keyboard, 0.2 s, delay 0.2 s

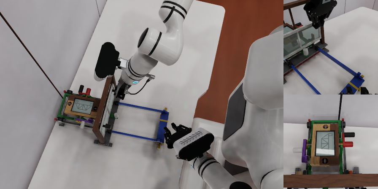R -76 812 338, -34 94 7, 20 0 98, 14. L 93 854 223, -38 64 67, 87 0 49, 20. Camera 949, 0 93 37, 100 0 0

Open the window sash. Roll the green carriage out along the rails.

R> x7 L> d1 x1
